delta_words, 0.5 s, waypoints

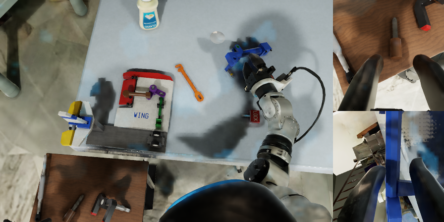R 225 614 380, -22 23 95, -27 92 -29, 36. L -255 647 -42, 37 72 59, 85 -1 -52, 32. Camera 661, 0 94 35, 100 0 0

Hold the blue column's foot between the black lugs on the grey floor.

R left 5 down 5 away 21 ccw 1 close 1 L right 0 tipaway 0 open 1
